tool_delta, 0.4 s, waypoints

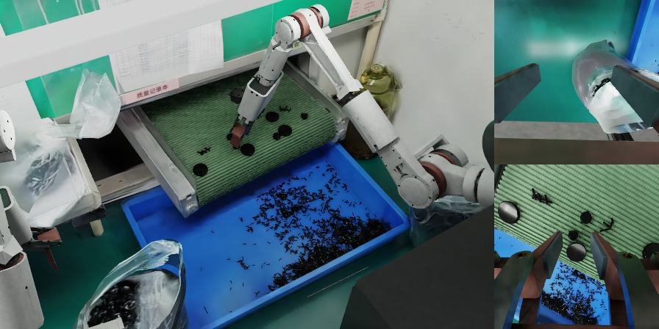R -14 801 797, -26 95 15, 48 0 88, 36. L -347 721 398, 1 100 1, 86 -2 51, 78. Camera 1014, 0 75 66, 100 0 0

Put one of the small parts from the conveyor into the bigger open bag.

R503494516501500500493 L500500500500500500500
